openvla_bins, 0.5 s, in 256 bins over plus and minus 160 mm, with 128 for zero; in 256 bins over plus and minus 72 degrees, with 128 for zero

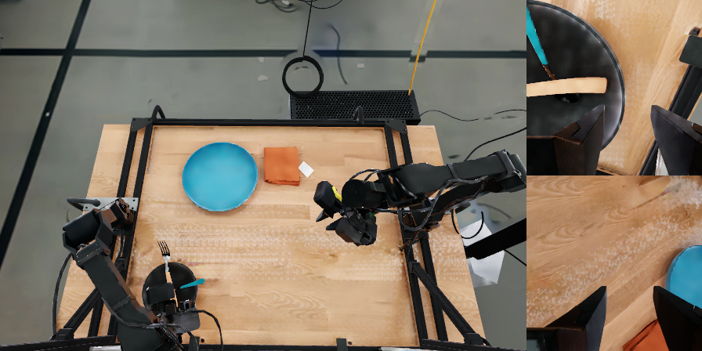R 155 119 817, -59 43 69, -74 -62 -25, 32. L -237 375 838, -5 29 96, 24 93 -27, 31. Camera 1029, 0 -41 -91

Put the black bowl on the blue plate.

128 128 128 128 128 128 104 125 130 139 128 128 128 102
